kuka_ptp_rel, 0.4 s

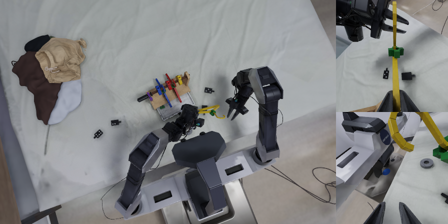R joints -5 120 -65 58 29 -123, 202 -272 143, -54 52 -66, 84 40 -37, 20. L joints -58 125 -75 -12 5 71, 278 -114 178, 25 -62 -74, -78 32 -53, 9. Camera 173 82 1302, 14 -5 -99, -34 -94 0

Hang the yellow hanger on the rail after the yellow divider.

R: GRIP(21.5)
L: PTP_REL {A1 -1.78, A2 -1.08, A3 -2.64, A4 6.42, A5 16.64, A6 -28.71}
L: GRIP(0.0)
